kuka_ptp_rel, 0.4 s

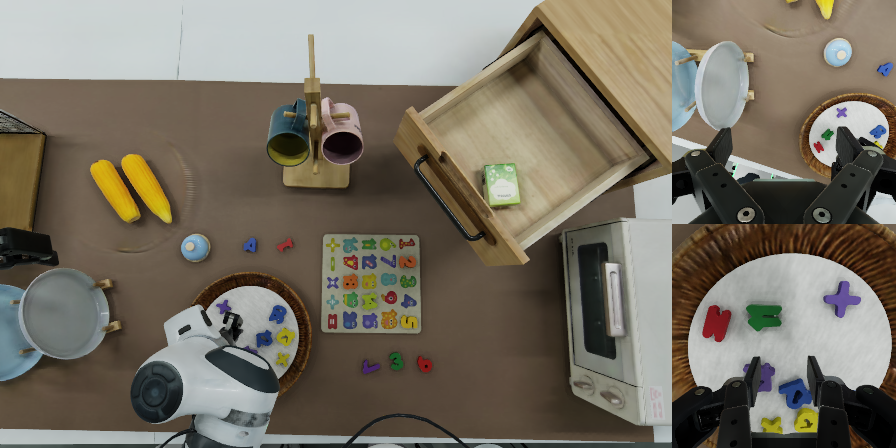R joints 33 34 31 -91 -18 120 -5, 347 200 61, 0 0 -100, 96 -27 0, 44. L joints 1 -5 -2 -94 1 82 -19, 489 418 355, -10 1 -100, 35 -94 -4, 87. Camera 481 -15 859, 15 0 -99, 1 -100 0

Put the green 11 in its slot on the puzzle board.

R: PTP_REL {A1 2.53, A2 3.28, A3 -0.27, A4 4.36, A5 -1.15, A6 -1.24, A7 1.51}
L: GRIP(87.6)
